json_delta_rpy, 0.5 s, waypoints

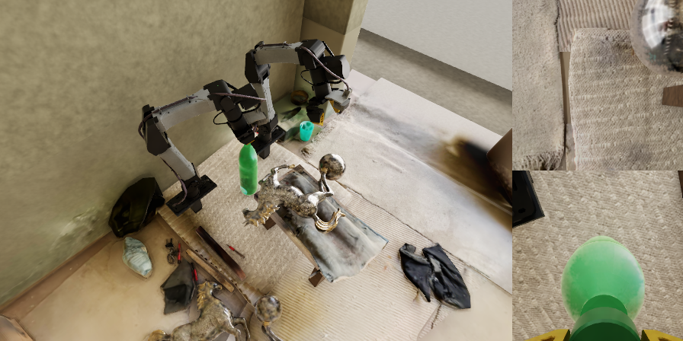R 95 20 385, 11 31 -95, 94 -34 0, 29. L 275 268 447, 47 2 -88, 1 -100 -1, 94. Camera 656 -494 1197, -42 42 -80, 71 71 0

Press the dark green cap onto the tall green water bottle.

{"right": {"position": {"x": -1.0, "y": -1.4, "z": -22.6}, "rotation": {"roll": -0.5, "pitch": 0.4, "yaw": 0.1}, "grip": 0.00}, "left": {"position": {"x": 0.0, "y": -0.1, "z": 0.2}}}
